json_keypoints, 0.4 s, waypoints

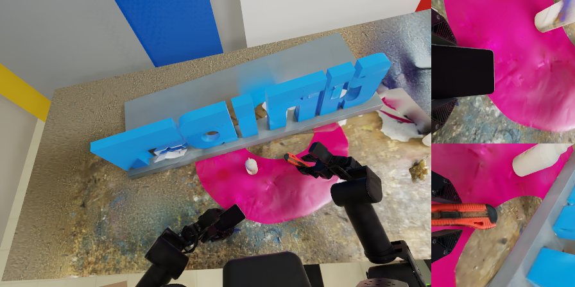R 480 -190 53, 40 50 -77, 78 -63 0, 37. L 273 151 42, 29 -50 -82, -86 -50 0, 74. Camera 146 -40 1091, 42 19 -89, -5 -97 -23
{"right": {"points": [431.7, -250.0, 145.2, 458.0, -172.4, 52.9, 502.5, -208.1, 53.2]}, "left": {"points": [238.0, 210.4, 140.8, 231.9, 127.2, 42.5, 313.4, 174.7, 42.5]}}

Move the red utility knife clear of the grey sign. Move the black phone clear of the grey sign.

{"right": {"points": [375.6, -214.4, 147.9, 389.0, -139.8, 54.4, 408.2, -145.1, 55.0]}, "left": {"points": [238.2, 210.6, 140.9, 250.1, 137.8, 42.6, 295.7, 164.3, 42.7]}}
